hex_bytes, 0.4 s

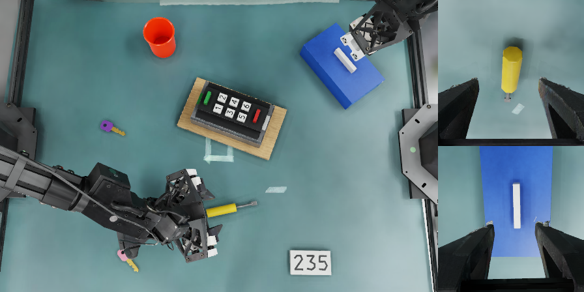R 251 629 330, -17 97 16, 81 5 58, 34. L -16 734 30, 44 89 8, -26 4 96, 49. Camera 769, -1 98 21, 100 1 0

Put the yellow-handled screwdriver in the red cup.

80080080080080080079F7F881583D7DC7D48C2481
